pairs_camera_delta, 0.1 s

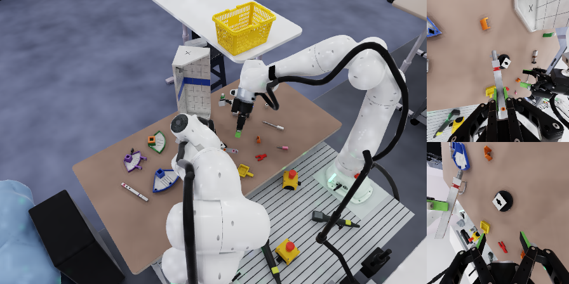R 115 -35 1431, -20 93 31, 15 -29 95, 87. L 9 27 1298, 36 25 90, 23 -96 18, 18. Camera 1171, 0 -63 -78

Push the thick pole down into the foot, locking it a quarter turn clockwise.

R: rotation rx=-0.1 ry=+0.0 rz=+0.0 grip=+1 | L: position x=+3 y=-23 z=-2 rotation rx=+0.4 ry=+4.0 rz=-8.5 grip=-18
